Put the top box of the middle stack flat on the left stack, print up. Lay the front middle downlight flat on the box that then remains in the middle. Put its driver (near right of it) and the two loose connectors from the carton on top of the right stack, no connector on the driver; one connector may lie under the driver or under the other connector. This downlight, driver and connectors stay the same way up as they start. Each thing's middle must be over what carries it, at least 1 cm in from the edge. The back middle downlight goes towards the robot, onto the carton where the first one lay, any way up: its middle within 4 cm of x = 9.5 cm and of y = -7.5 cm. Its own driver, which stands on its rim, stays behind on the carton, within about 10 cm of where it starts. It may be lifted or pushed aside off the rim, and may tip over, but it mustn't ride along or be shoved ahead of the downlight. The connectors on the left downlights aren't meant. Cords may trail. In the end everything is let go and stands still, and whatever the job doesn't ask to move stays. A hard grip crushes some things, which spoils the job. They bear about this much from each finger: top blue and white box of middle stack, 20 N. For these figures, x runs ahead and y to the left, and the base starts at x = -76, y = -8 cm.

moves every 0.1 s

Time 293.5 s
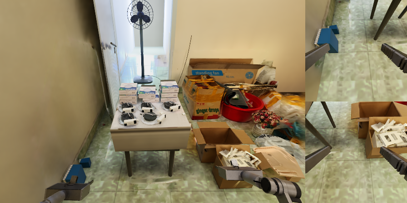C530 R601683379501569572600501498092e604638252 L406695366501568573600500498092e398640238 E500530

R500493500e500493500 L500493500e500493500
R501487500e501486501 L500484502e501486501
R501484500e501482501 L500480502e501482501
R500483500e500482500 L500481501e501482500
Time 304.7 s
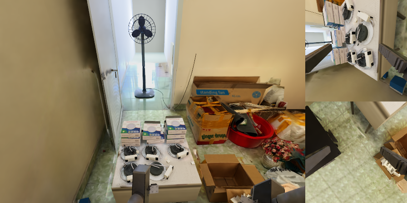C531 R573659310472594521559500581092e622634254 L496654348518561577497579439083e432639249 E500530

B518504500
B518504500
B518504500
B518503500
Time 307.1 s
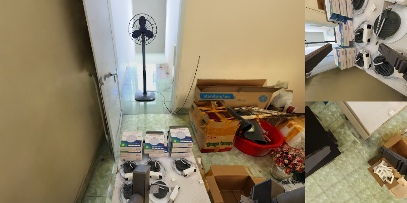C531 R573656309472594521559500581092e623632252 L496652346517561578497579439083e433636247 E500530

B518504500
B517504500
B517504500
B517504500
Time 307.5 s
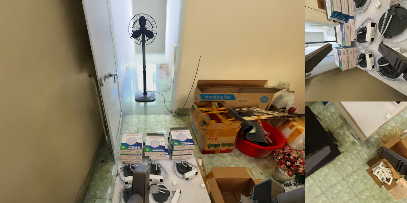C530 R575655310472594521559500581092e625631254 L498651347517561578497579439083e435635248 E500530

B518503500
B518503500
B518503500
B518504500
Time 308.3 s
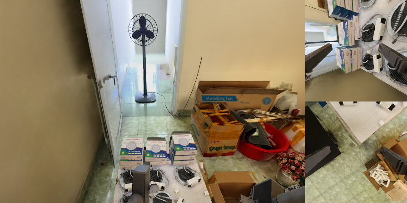C530 R574659312472594521559500581092e624635255 L497655349517561578497579439083e434639250 E500530

B518504500
B518503500
B518503500
B518503500
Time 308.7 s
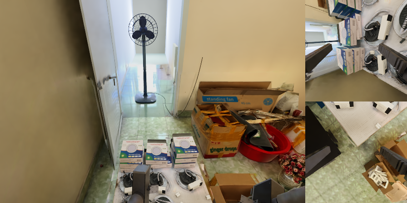C531 R575656312471594521558500581092e625631256 L498651348517561578498579439083e435636249 E500530

B518504500
B517504500
B517504500
B517504500
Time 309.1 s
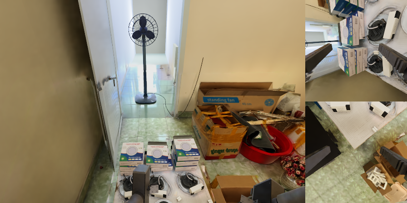C530 R574657308472594521559500581092e623632252 L496652345517561578497579439083e433637247 E500530

B518503500
B518503500
B518503500
B518504500
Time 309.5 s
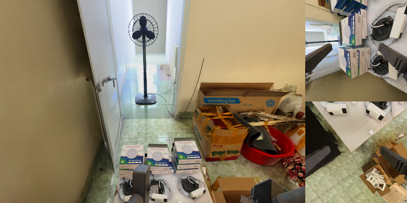C530 R575656310472594521559500581092e625632254 L497652347517561578497579439083e435636249 E500530

B518504500
B518504500
B518504500
B518504500
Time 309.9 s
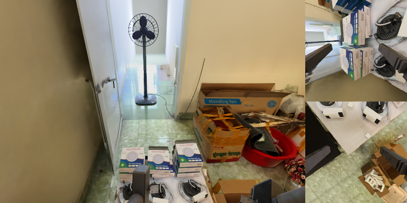C530 R575657305472594521559500581092e624632248 L498652342518561577497579439083e434637244 E500530

B518504500
B518503500
B518503500
B518503500
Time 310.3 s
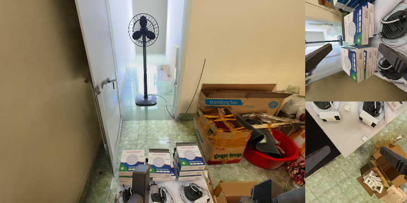C529 R571652313471594521558500581092e621628256 L493648349517561578497579439083e431632250 E500530

B513503500
B508502500
hold
hold
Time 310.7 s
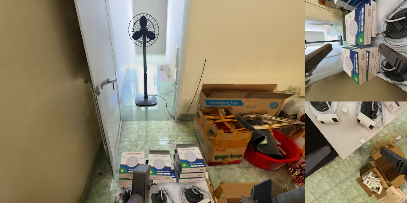C530 R572655307472594521559500580092e621631250 L495651345518561577496579439083e431635247 E500533

hold
hold
E500636
E500636
E500593
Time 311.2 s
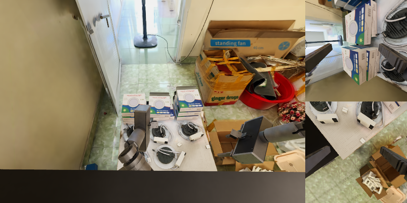C552 R575651308471594521558500581092e625627251 L497647344517561578497579439083e435631245 E500552

E500527
hold
hold
L499510508
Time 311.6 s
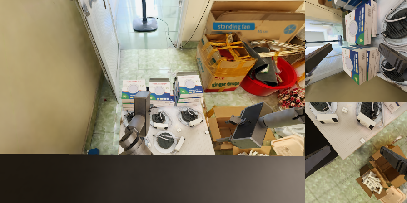C558 R576650304471594521558500582092e626626248 L498647341516561578497579439083e436630241 E500557

L498521517
L497528523499499499500e502499499
L496532526e504498500
L497530523
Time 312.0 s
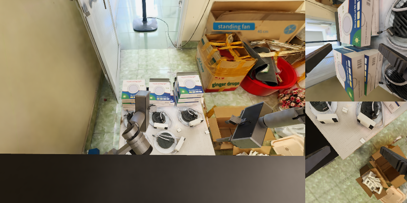C558 R576650304471594521558500582092e626626248 L497659350516561577498578438082e436630242 E500557

L497525521
L499513512
L499502503
hold
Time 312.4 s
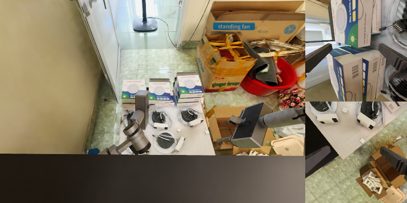C558 R576650304471594521558500582092e626626248 L496664354516561577498578438082e435630245 E500557

hold
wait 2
L502506509500498500500
L505511518
L505512521
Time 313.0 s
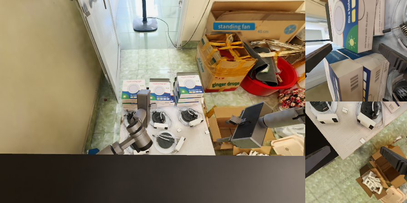C558 R576650304471594521558500581092e626626248 L497667358515562577499578438082e436629248 E500557

L504513521
L503511517
L502508514
L501496507505500500500
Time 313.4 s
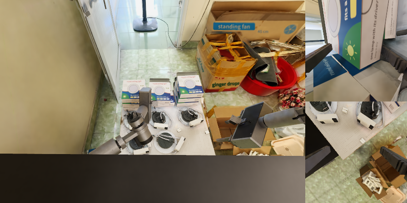C558 R576650304471594521558500581092e626626248 L498673365515562577499578438082e437627254 E500557

L500484502509500500500
L501482499510500501500
L500481500510500501500
L500481500510500500500
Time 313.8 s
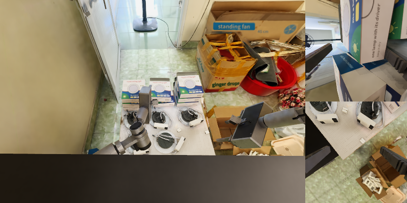C558 R576650304471594521558500581092e626626248 L498664366514548586500587451082e435629251 E500557

L499482500510500500500
L500490499506500500500
L500498500
hold
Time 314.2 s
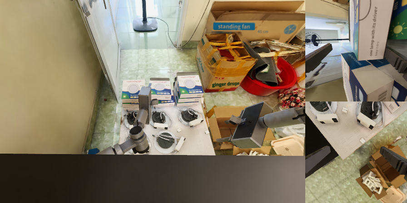C558 R576650304471594521558500582092e626626248 L498660366514542590500591458082e433630250 E500557

hold
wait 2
L500499500500500500495
L500499500500500501495
L500500500500500501489
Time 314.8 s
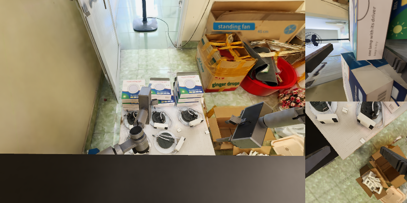C558 R576650304471594521558500582092e626626248 L498661366514542590500590457077e433630250 E500557

L500500500500500500489
L500500499500500500489
L500499500500500500489
L500499500500500500489
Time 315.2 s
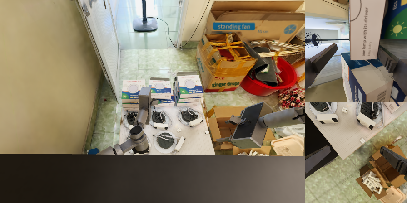C558 R576650304471594521558500582092e626626248 L498661366514542590500591458062e433630250 E500557

L500500500500500500489
L500500500500500500489
L500499500500500500489
L500500500500500500489
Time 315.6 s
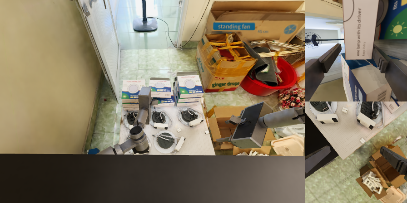C558 R576650304471594521558500582092e626626248 L498661366514542590500591458048e433630250 E500557

L500500500500500500489
L500499500500500500489
L500499500500500500489
L500500500500500500489
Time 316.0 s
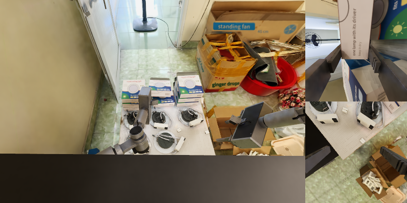C558 R576650304471594521558500582092e626626248 L498661366514542590500591458037e433630250 E500557

L500500500500500500489
L500500500500500500495
L500499500500500500495
L500489499500503500495
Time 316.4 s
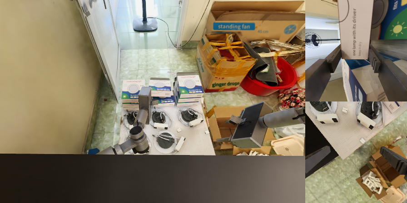C558 R576650304471594521558500582092e626626248 L498661366514542590500591458037e433630250 E500557

L500479497500506500505
L500466498500504500500
L500458499
L500452499
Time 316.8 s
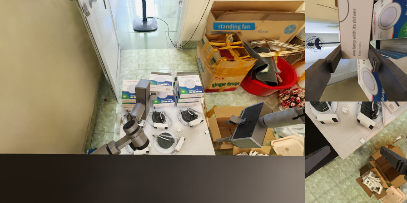C558 R576650304471594521558500582092e626626248 L498645365519542589497591458037e432630249 E500557

L499449499e519493500
L479465493e502501490
L460483487499501499500
L449499483
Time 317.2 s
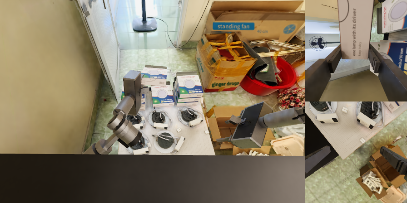C557 R573650307471594521558500581092e624626251 L487631366520542589497591458037e429630251 E500557

L447502482500501499500
L447505482
L448505482500502501500
L467513488
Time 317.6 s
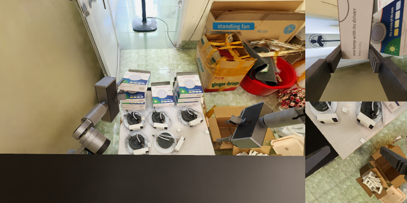C557 R573650307471594521558500581092e623626251 L463633358522542588496591458037e409634241 E500557

L482520493e483501480
L494517497e495500485
L499513499
L500506500
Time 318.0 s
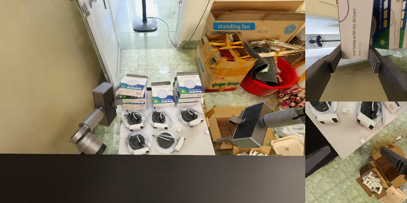C558 R576650304471594521558500582092e626626248 L463640354522542588495591458037e408635233 E500557

hold
hold
hold
L500499500500500500533
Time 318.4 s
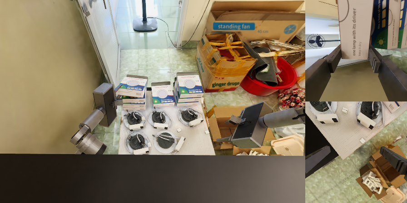C558 R576650304471594521558500582092e626626248 L463640353522542588495591458037e408635232 E500557

L500500500500500500533
L500500500500500500524
L500499500500500500510
hold
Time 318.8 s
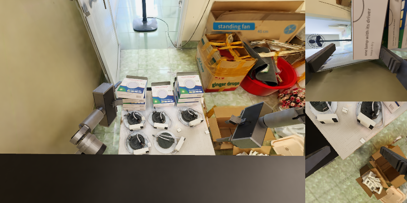C558 R576650304471594521558500582092e626626248 L463640353522542588495591458070e408635232 E500557

hold
hold
R487503500 L500506499
R474506500 L500512497
R458510500500498501500 L499515496
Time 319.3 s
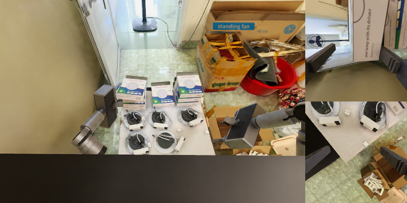C558 R569653304471594520558500582092e621628249 L463643353522542588496591458070e407635230 E500557

R448513500501497501500 L499515497
R443514500501497501500 L500515497
R442514500501497501500 L500515497
R442514501501497501500 L500515497
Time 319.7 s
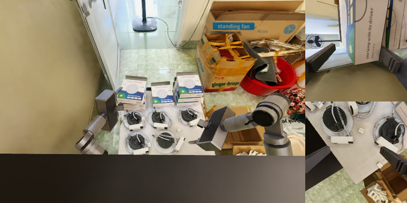C558 R545659304469593520554500584092e607631252 L463649352522542588496591458070e406635227 E500557

R442514500501497502500 L499514497
R442513500501497502500 L497503487
R443513500 L495491477
R455510500500498501500 L494488473
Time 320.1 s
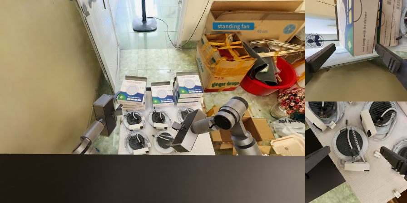C557 R519664307466592520551500586092e590631256 L459648349522542588496591458070e402634224 E500557

R466507500 L493489473
R483504500 L496495484
R494500500 L499500495
hold
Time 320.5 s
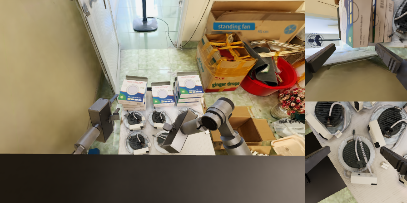C558 R515666304466592519550501587092e588631253 L460647340522542588496591458070e404633215 E500557

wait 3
R504513499
R507526498
R506531499
R503530499
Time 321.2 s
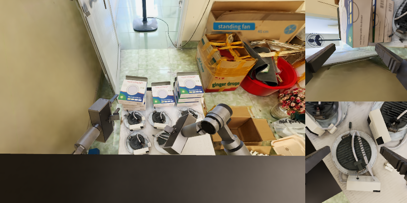C558 R516676305465592520551500586092e592633249 L460647340522542588496591458070e404633215 E500557

R502523499
R501517499
R500508500
hold
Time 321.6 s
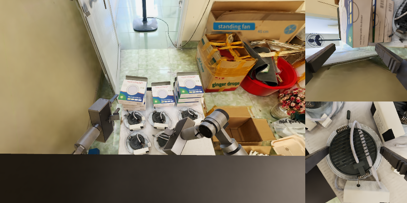C558 R517682304466592520551501586092e594633246 L460647340522542588496591458070e404633215 E500557

hold
hold
R500500500501499500460
R500500500501499500460
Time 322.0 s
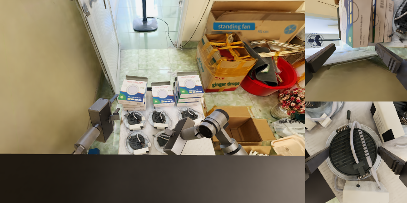C558 R517682305465592520550500586082e594633246 L460647340522542588496591458070e404633215 E500557

R500499500500500500460
R500499500500500500460
R500500500500500500460
R500500500500500500460
